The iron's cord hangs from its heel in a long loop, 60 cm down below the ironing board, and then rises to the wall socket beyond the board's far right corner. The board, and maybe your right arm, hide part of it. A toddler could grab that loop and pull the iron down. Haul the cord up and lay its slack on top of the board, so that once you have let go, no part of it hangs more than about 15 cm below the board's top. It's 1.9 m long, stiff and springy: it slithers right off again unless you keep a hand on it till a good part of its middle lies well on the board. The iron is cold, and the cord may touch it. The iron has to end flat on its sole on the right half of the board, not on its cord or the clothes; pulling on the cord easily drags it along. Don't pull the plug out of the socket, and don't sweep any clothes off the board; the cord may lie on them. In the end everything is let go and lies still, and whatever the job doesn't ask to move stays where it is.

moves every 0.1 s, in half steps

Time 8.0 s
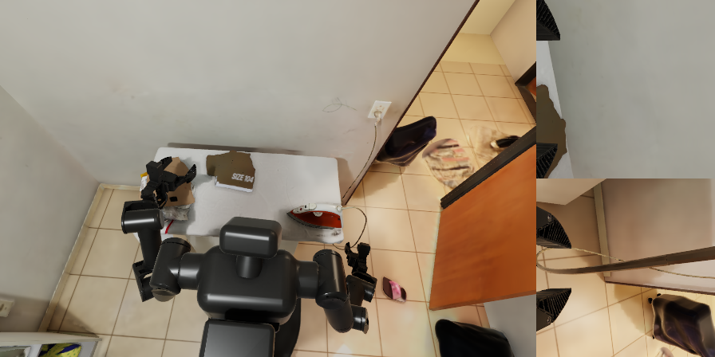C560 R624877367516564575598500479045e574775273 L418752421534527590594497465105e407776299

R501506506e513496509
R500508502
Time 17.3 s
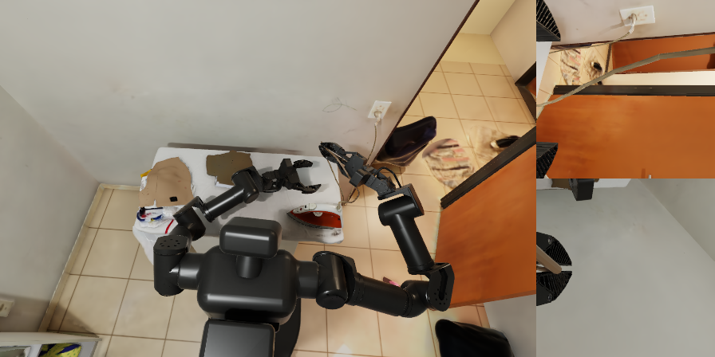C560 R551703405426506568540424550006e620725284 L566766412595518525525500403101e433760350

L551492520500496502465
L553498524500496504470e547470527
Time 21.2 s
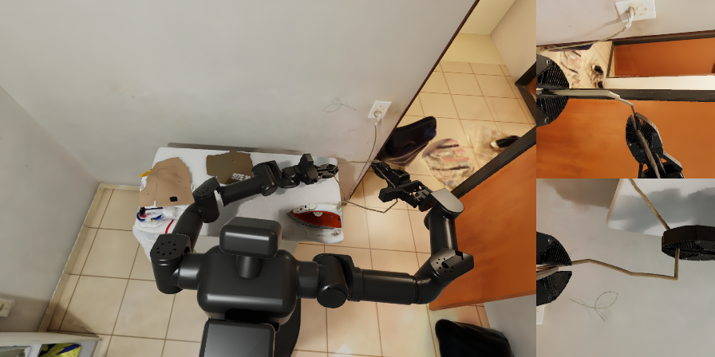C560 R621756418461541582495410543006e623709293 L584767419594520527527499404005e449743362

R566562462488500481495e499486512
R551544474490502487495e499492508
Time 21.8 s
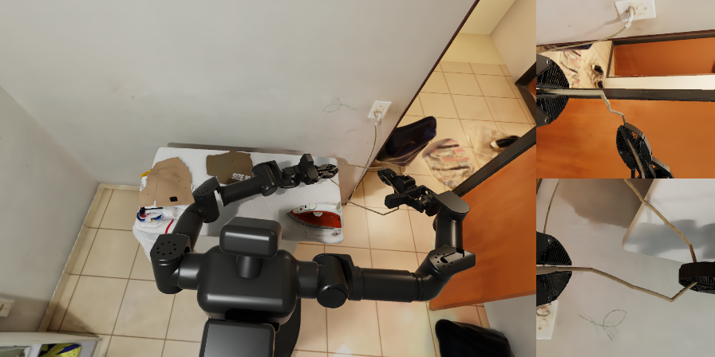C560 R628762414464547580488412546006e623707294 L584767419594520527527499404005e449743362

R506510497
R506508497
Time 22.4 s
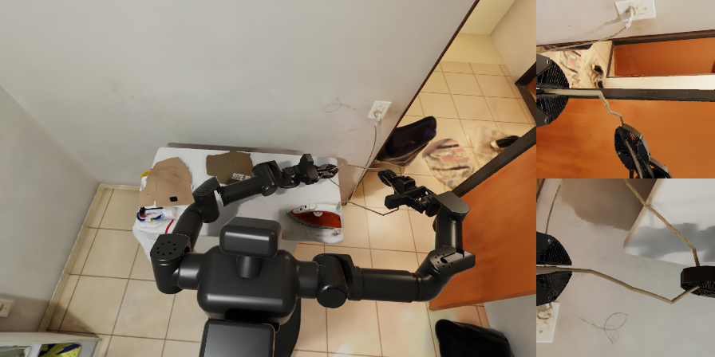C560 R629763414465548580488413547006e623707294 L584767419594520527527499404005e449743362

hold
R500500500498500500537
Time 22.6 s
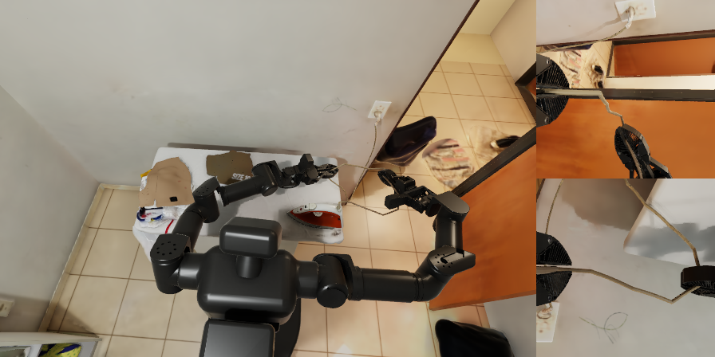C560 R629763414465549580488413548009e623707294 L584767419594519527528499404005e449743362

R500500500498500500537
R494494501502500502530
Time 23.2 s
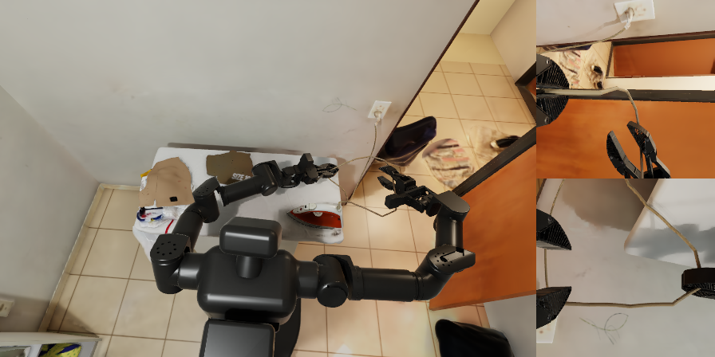C560 R629763414465549580488413548041e623707295 L584767419594519527528499404005e449743362

hold
R510474479
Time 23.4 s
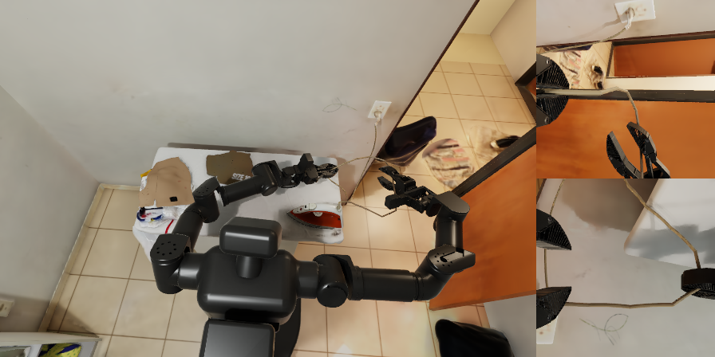C560 R629763412465550579488413549041e623709293 L584767419594519527528499404005e449743362

R519450457
R527428455504502502500e494572446
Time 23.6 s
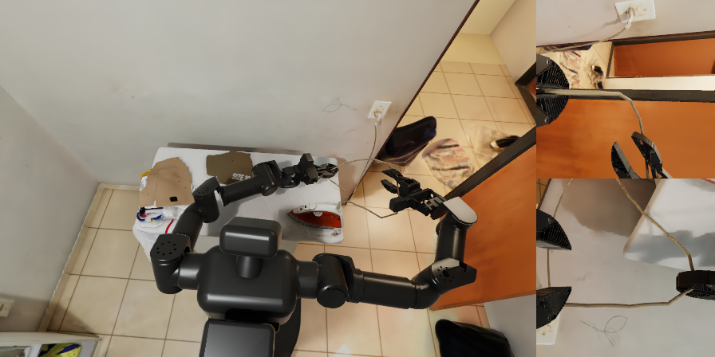C560 R631759407464551578488414550041e623714288 L584767419594519527528499404005e449743362

R527422455506502501500e491554459
R518444478508502503500
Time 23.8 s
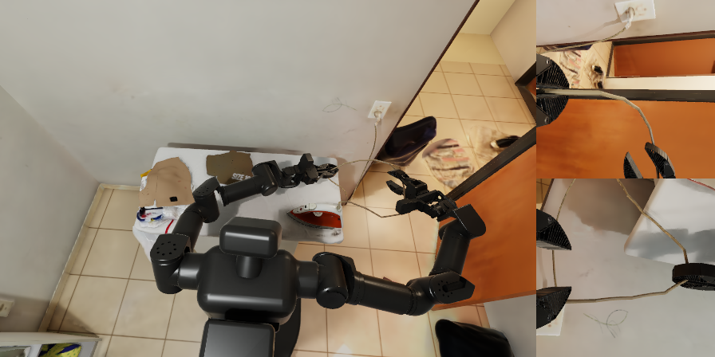C560 R633753403464549579488413549041e622719285 L584767419594519527528499404005e449743362

R509474495
R504498498
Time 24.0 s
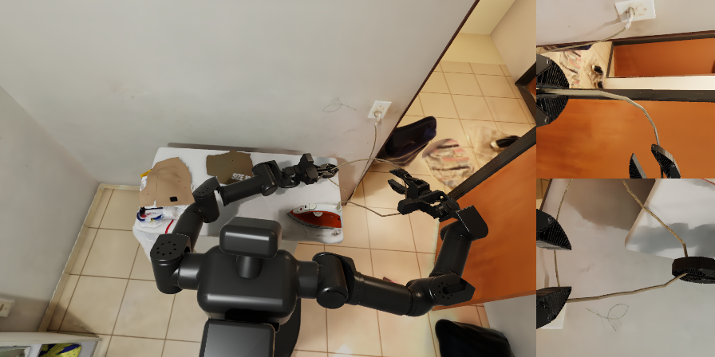C560 R633751403464548580489413548041e622719284 L584767419594519527528499404005e449743362

R504498498
R504500498
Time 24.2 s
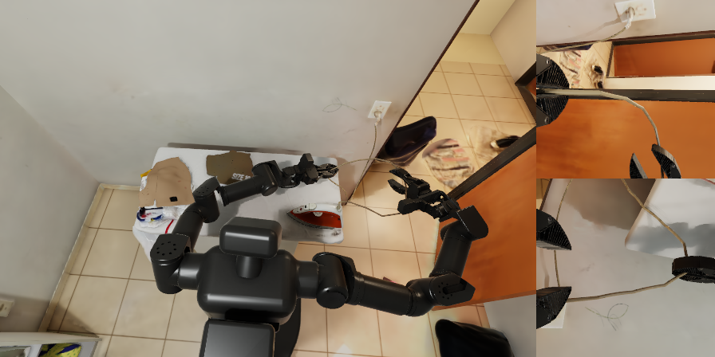C560 R633751403464548580489413548041e622719284 L584767419594519527528499404005e449743362

R504500498
hold
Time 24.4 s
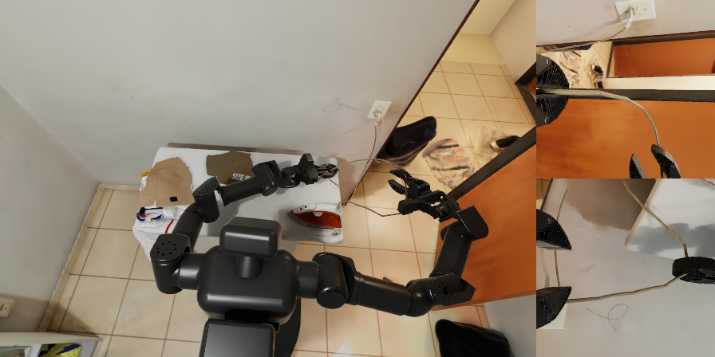C560 R634751403464548580489413548041e622719284 L584767419594519527528499404005e449743362

hold
hold
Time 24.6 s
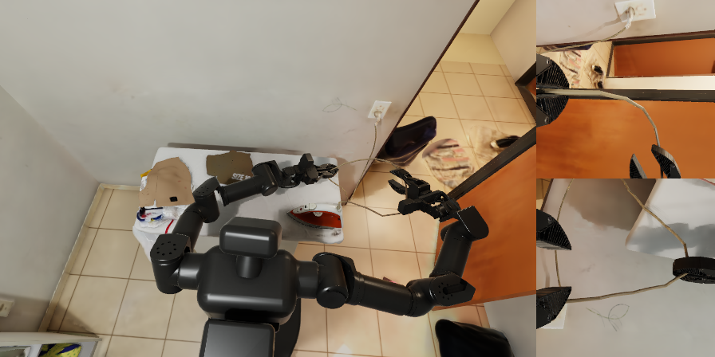C560 R634751403465548580489413548041e622719284 L584767419594519527528499404005e449743362

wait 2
L491502505504500502496e492500501
L468508518515502506496e474500505
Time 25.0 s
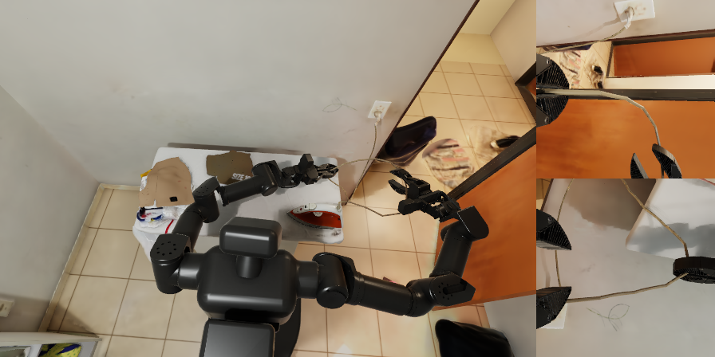C560 R634751403465548580489413548041e622719284 L583767419594520527527502404005e448743362

L436514534527502511496e449500508
L405520549538502518496e427498511
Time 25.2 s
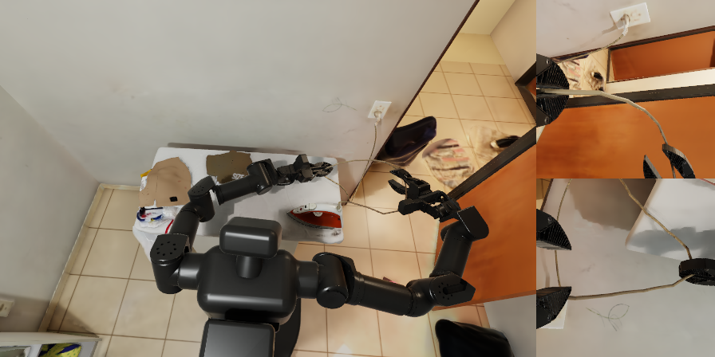C560 R634751403464548580489413548041e622719284 L576769423594521528525515404005e442743363

L383526550545504523496e410496509
L371528547549506526496e402492504
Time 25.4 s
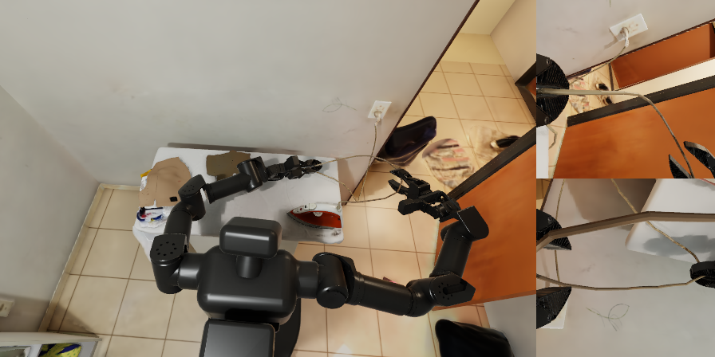C560 R634751403464548580489413548041e622719284 L563772428592524530521533408005e433742363

L364532538550508530496e399488498
L366532528546510533496e400484492
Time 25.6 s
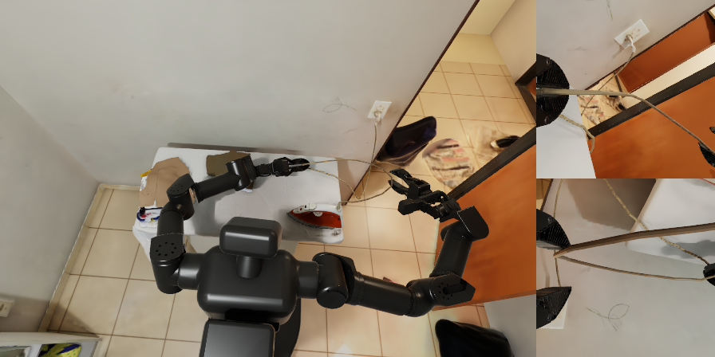C560 R634751403464548580489413548041e622719284 L553774431591528531516547413005e425741363

L373530519540510532496e408482489
L391526511534508528496e422484485
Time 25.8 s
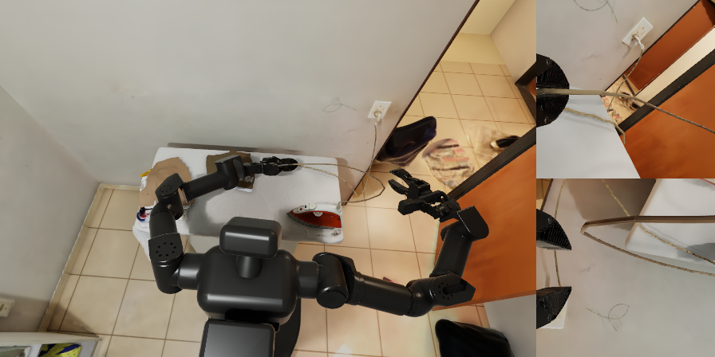C560 R634751403464548580489413548041e622719284 L537778433588535533504564423005e414739362

L414522506527506521496e440486485
L450512502516504512496e465492490
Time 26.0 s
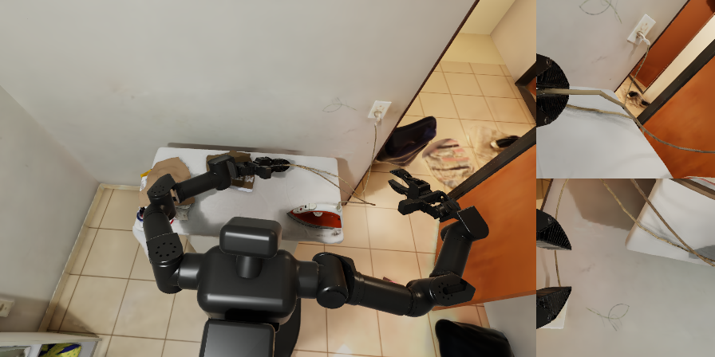C560 R634751403464548580489413548041e622719284 L530780434586538534498570428005e409738361

L478506501505502505496e485496496
L494500501
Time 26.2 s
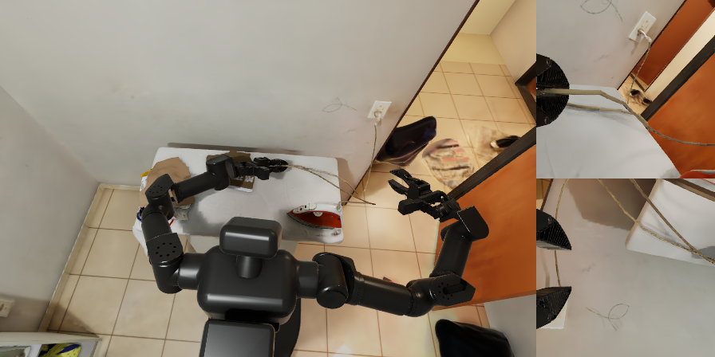C560 R634751403464548580489413548041e622719284 L529781433586539534496571429005e408738360

L496498502
L496500502
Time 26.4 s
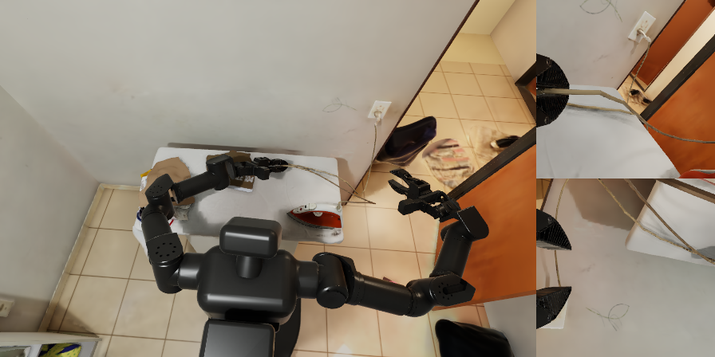C560 R634751403464548580489413548041e622719284 L529781433586539534496571429005e408738360

L496500502
L496500502
L496500502
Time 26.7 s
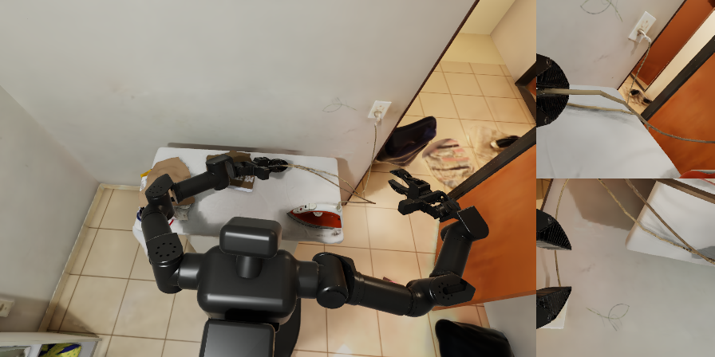C560 R634751403465548580489413548041e622719284 L528781434586539534496571429005e408738360

hold
hold
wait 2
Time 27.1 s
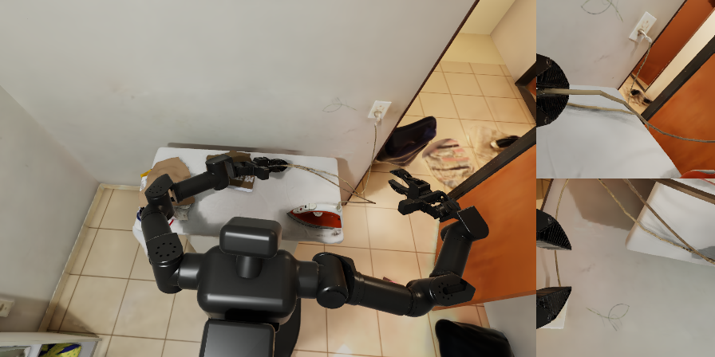C560 R634751403465548580489413548041e622719284 L528781434586539534496571429005e408738360

L488502501504500504496e492498497
L454512501514504514496e471492489
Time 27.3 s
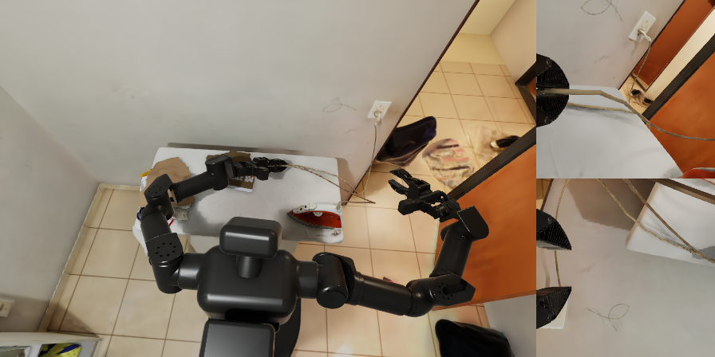C560 R634751403465548580489413548041e622719284 L526781434585540534494573431005e406737360

L409526501525508527496e443482479
L371536497532510536496e422474467
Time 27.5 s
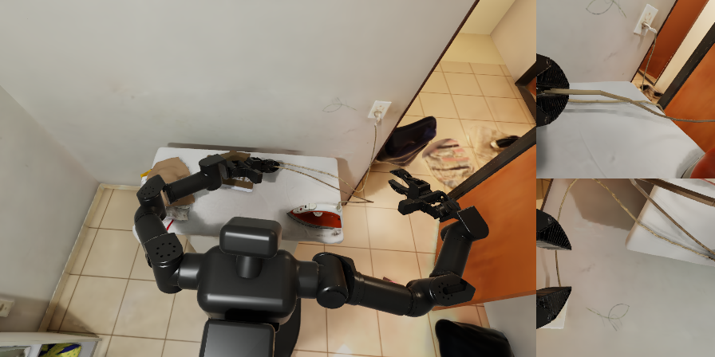C560 R634751403465548580489413548041e622719284 L515784434581545536483578440005e399735357

L348542490535512544496e410468456
L337542483534514548496e411464446
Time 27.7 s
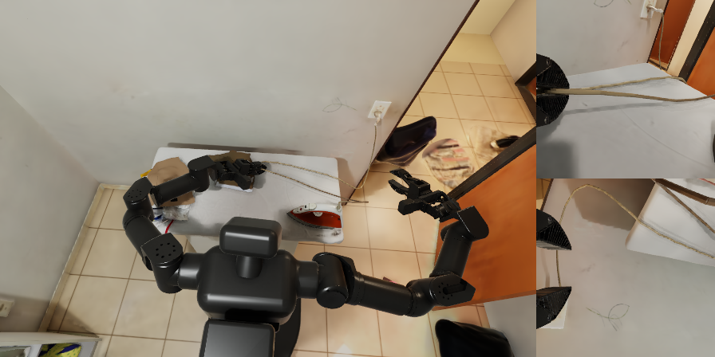C560 R634751403465548580489413548041e622719284 L503788433577551539471581449005e392733354

L338540479532514549496e417464443
L355534479527510545496e431466444
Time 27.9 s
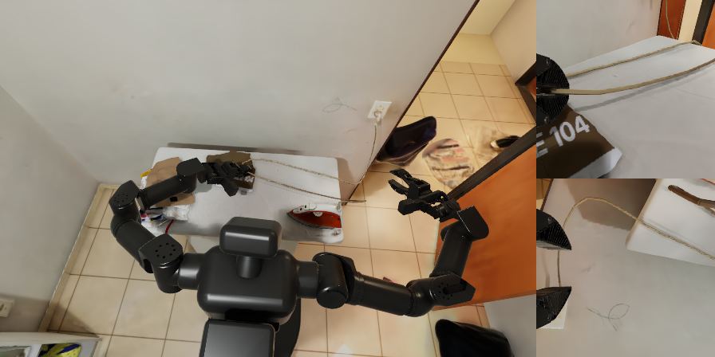C560 R634751403465548580489413548041e622719284 L482792431566561543451579463005e382728347

L383526480518508536496e448472452
L430512484511506523496e468484470
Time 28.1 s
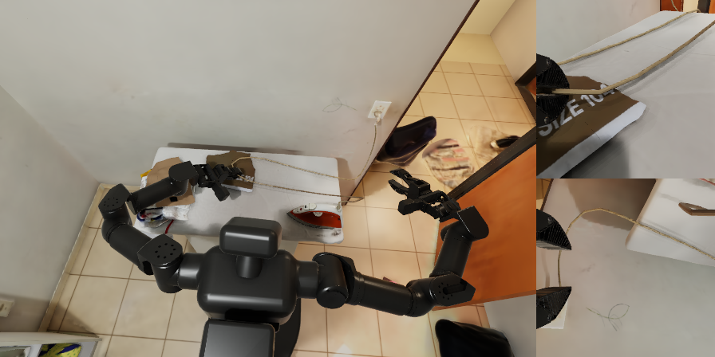C560 R634751403465548580489413548041e622719284 L472795429560566545441575469005e377726342

L471506493505502509496e488494487
L496502498
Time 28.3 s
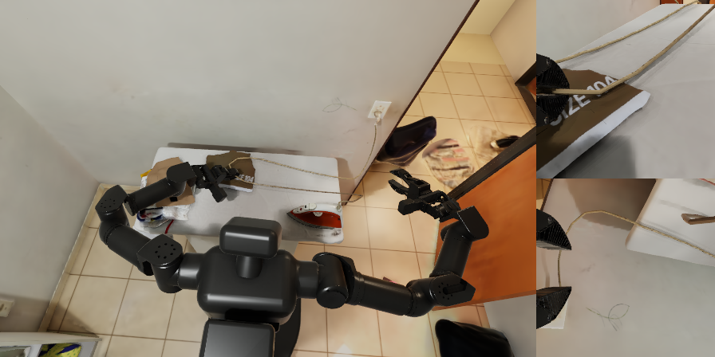C560 R634751403465548580489413548041e622719284 L470795428559567545439574471005e376725341

hold
hold
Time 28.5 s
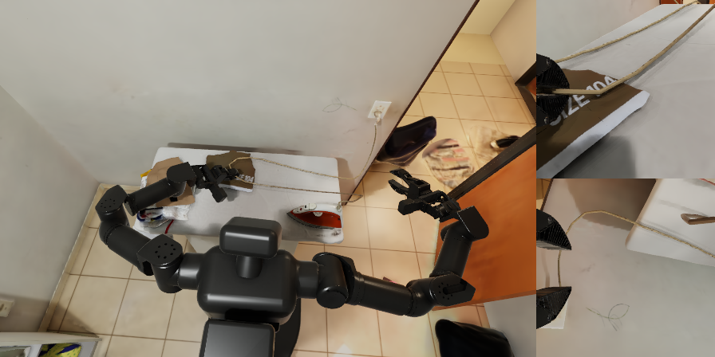C560 R634751403465548580489413548041e622719284 L470795428559567545439574471005e376725341

hold
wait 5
L497502478500494500496
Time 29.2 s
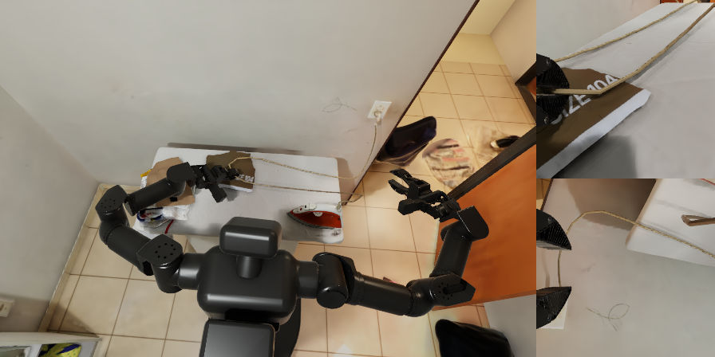C560 R634751403465548580489413548041e622719284 L469795428558567546439574470005e376725340

L495504456498488500496
L494510430496486500496
